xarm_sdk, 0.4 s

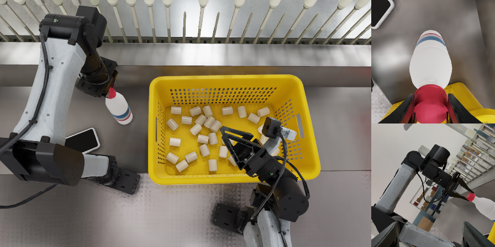R 170 -68 321, 28 92 28, 54 9 -83, 56. L 217 283 225, 0 0 -100, 100 -3 0, 30. Camera -1 -7 830, 31 7 -95, 32 -95 3
right.set_servo_cartesian([169.8, -67.8, 321.2, -71.3, -28.4, -25.8])
right.set_gripper_position(486)
left.set_servo_cartesian([216.8, 283.2, 224.7, 179.9, 0.2, 88.5])
left.set_gripper_position(261)

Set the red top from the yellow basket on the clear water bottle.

right.set_servo_cartesian([166.8, -67.1, 320.3, -71.7, -28.6, -24.9])
right.set_gripper_position(485)
left.set_servo_cartesian([215.4, 285.3, 212.4, 180.0, 0.7, 88.5])
left.set_gripper_position(164)
